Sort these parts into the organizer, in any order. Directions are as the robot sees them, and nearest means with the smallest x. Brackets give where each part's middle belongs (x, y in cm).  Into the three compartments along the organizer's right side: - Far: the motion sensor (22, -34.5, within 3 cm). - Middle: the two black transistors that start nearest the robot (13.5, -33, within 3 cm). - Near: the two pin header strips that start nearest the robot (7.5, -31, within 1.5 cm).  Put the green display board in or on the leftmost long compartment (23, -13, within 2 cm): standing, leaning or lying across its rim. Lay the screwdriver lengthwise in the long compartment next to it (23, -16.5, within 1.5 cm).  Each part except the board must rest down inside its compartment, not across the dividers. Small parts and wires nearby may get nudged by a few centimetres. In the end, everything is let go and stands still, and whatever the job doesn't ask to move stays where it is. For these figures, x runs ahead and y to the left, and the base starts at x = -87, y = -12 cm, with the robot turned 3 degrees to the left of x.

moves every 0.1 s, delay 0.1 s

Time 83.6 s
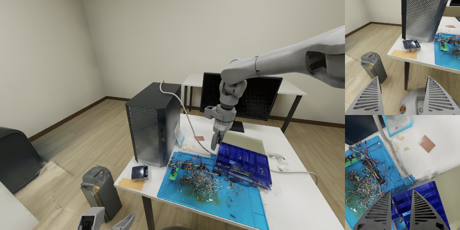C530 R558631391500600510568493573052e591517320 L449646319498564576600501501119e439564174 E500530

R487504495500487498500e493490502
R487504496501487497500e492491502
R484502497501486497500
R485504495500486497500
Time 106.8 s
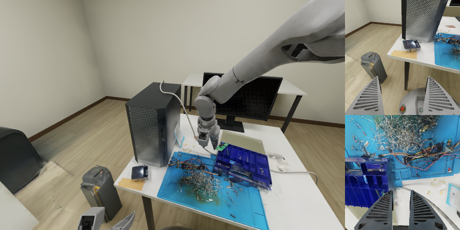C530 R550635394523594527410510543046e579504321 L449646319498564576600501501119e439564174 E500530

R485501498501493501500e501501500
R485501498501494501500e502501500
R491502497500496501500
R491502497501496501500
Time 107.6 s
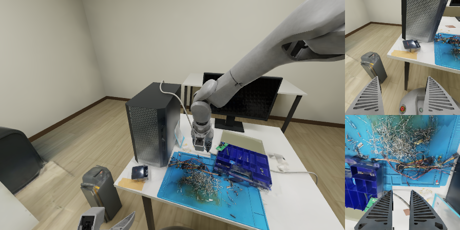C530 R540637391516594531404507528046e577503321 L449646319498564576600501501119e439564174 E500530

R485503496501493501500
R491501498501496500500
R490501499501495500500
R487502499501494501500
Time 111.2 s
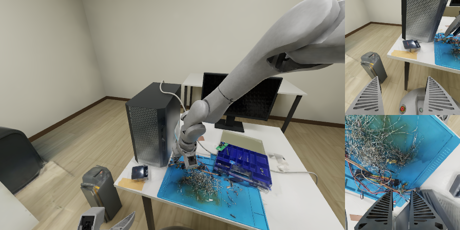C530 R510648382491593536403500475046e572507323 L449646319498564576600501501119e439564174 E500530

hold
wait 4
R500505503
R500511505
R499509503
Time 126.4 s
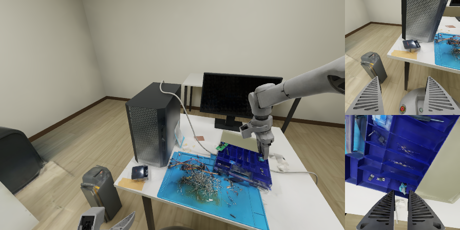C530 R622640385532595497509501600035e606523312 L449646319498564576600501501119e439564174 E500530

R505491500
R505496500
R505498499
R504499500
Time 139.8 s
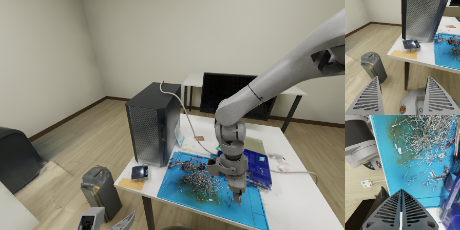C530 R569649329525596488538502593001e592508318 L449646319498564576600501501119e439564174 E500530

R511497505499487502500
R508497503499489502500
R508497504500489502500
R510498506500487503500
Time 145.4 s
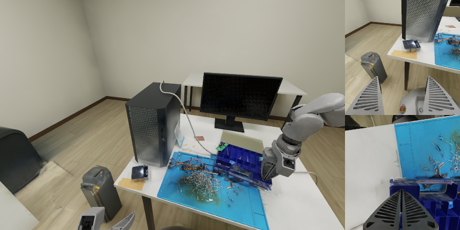C530 R607646355500599510410496543001e631522277 L449646319498564576600501501119e439564174 E500530

R499504499
R499505499
R498506500
R498505500
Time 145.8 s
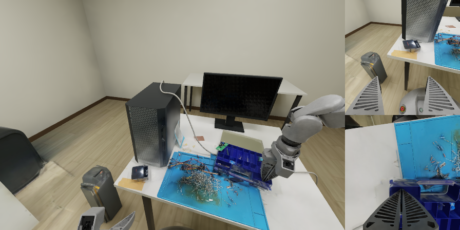C530 R607647355500599510410496543001e631522278 L449646319498564576600501501119e439564174 E500530

R499503499500499501514
R499502499500499501514
R498501498499499500508
R498501499
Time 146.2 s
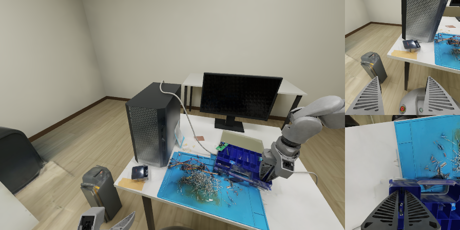C530 R607648355500599510410495543013e631523278 L449646319498564576600501501119e439564174 E500530

R498501499e501504499
R498501498e501504497
R500502497
R500501498
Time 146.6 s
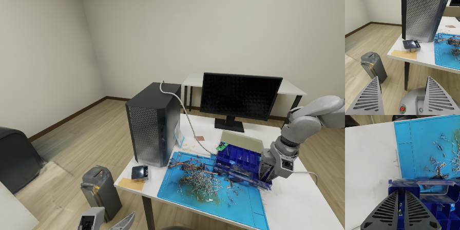C530 R607648355500600510410496543014e631523278 L449646319498564576600501501119e439564174 E500530

hold
hold
hold
hold
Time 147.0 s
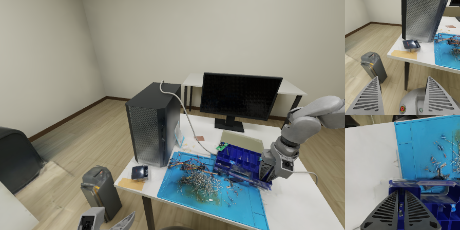C530 R607648355500600510410496542014e631523278 L449646319498564576600501501119e439564174 E500530

R500496499
R500492499
R500487500
R500485500
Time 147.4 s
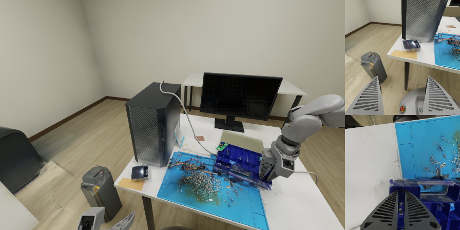C530 R607646355500600510409496542014e631523278 L449646319498564576600501501119e439564174 E500530

R500486499
R499486499
R499486499
R499487499
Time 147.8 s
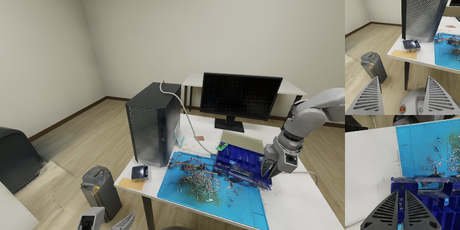C530 R607641355500599510409496542014e631522276 L449646319498564576600501501119e439564174 E500530

R499492499
R499497499
R499500498
R499500498
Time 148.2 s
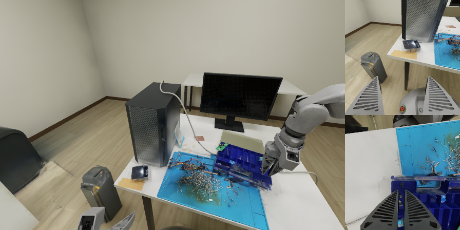C530 R607638355500599510409496542014e632522275 L449646319498564576600501501119e439564174 E500530

R499500498
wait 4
R495501499501504500500
R489502499501507499500
R487501502502508498500
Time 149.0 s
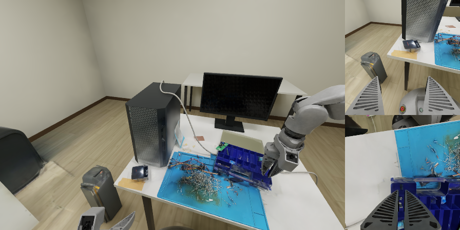C530 R605639354501599510412496547014e632522274 L449646319498564576600501501119e439564174 E500530

R487501502502507498500
R486502501501507499500
R486503500501508498500
R486502501501507498500
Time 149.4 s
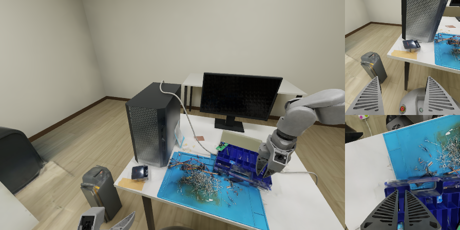C530 R600639354504599511416497555014e632522275 L449646319498564576600501501119e439564174 E500530

R487502501501506499500
R488503501501506498500
R486503501501507498500
R486503501501507498500
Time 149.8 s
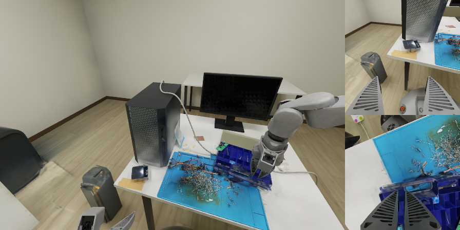C530 R594640354507599512423498564014e631521278 L449646319498564576600501501119e439564174 E500530

R486504500501507498500
R487503500501506498500
R488504500501507498500e493494516
R487505500501508497500e491494519
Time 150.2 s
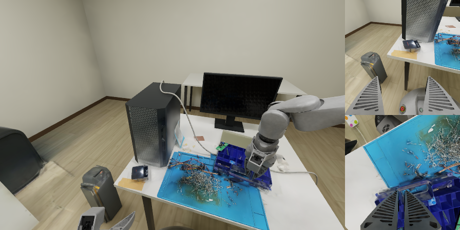C530 R589641354511599512430499571014e628520283 L449646319498564576600501501119e439564174 E500530

R486505501502508497500
R486505500501507498500
R490504499500505499500
R490505500501506498500
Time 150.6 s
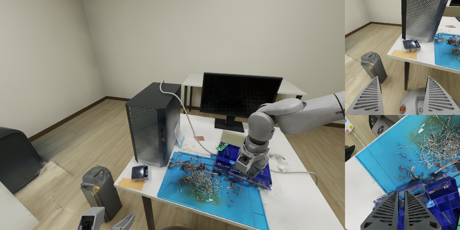C530 R584642354515598512437500578014e625520289 L449646319498564576600501501119e439564174 E500530

R488506500502508498500
R486507499501508498500
R486507500501508498500
R488508500501508497500
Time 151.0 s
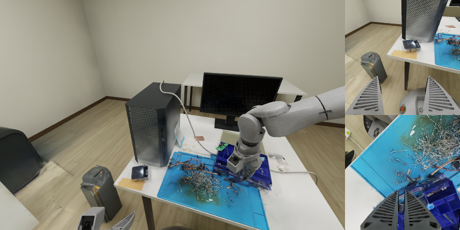C530 R579644354519598511448500585014e621522297 L449646319498564576600501501119e439564174 E500530

R489508499501508497500
R489508500501507498500
R491507501502507498500
R493506501502506498500
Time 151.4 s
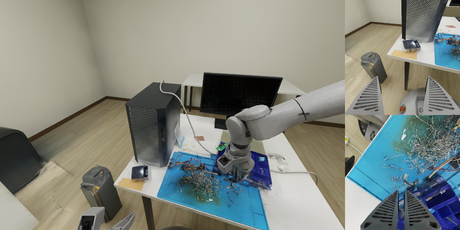C530 R575647354523597510456501590014e616524303 L449646319498564576600501501119e439564174 E500530

R493506500501505499500
R493506501501505499500
R494505502501505499500
R495505501501504499500
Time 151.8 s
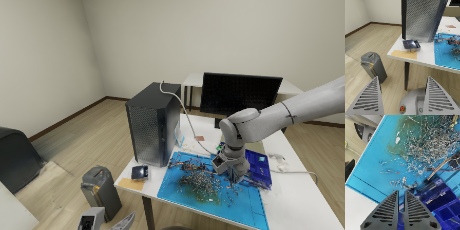C530 R572649353525596509464501593014e612528307 L449646319498564576600501501119e439564174 E500530

R496504502501504499500
R496504502501504499500
R495504502501504499500
R496503501501503499500
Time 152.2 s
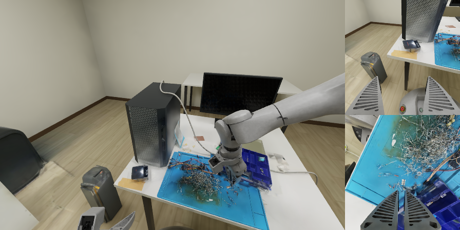C530 R571650353527596508470501595014e609530309 L449646319498564576600501501119e439564174 E500530

R497503502
R496503502501502499500
R495503502501503499500
R496504502501503499500
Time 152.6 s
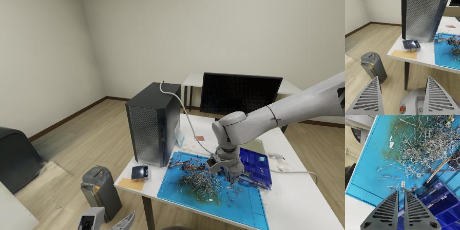C530 R570651353528596507473501596014e606532311 L449646319498564576600501501119e439564174 E500530

R496504502501503499500
R495504502501503499500
R495504502501503500500
R497503501
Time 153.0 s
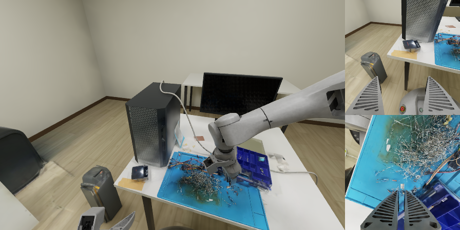C530 R568653353529595506477501597014e604534313 L449646319498564576600501501119e439564174 E500530

R499501501e495497504
R499500502e495496504
R499498506
R499499504
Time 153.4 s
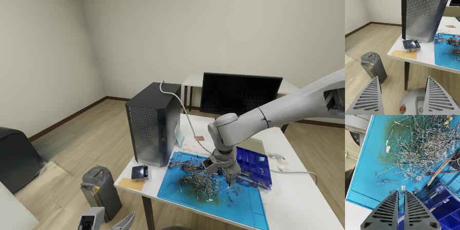C530 R568653353529595506478501597014e603534313 L449646319498564576600501501119e439564174 E500530

R499500503
R499500503
R499500503
hold
hold
